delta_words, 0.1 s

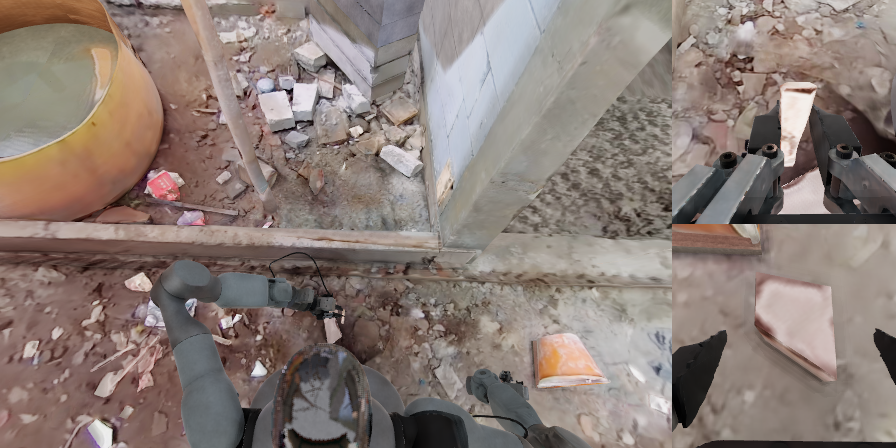R 681 1467 -3, 64 77 -8, -12 0 -99, 89. L 43 1343 271, 75 65 -9, -12 0 -99, 17. Camera 1577, 1 90 43, 100 -1 0

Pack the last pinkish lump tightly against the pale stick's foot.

R right 9 down 19 near 1 tipaway 0 open 1 L left 5 down 17 away 5 tipaway 0 close 17
